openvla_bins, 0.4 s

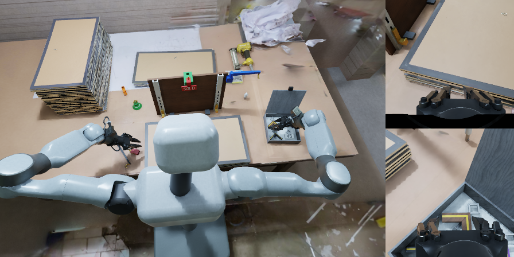R 489 -24 1358, -34 8 94, 72 -62 31, 67. L -296 87 1239, 59 19 78, 34 82 -45, 27. Camera 1215, -1 -47 -88

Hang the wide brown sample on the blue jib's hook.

127 129 130 128 128 128 194 128 128 128 128 128 128 76
